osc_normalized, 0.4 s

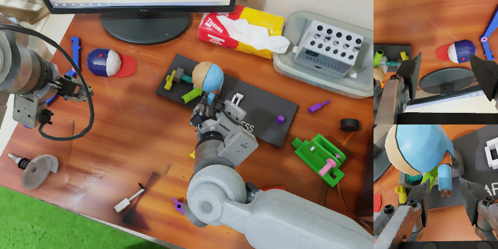R 543 50 77, 76 24 -61, -11 -87 -48, 32. L 436 296 208, 31 -4 -95, 11 99 -1, 55. Camera 240 4 842, 29 10 -95, 32 -95 0

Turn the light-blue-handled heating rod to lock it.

[0.027, 0.008, -0.023, 0.001, 0.000, 0.000, 0.29, 0.000, 0.000, 0.000, 0.000, 0.000, 0.000, -0.20]
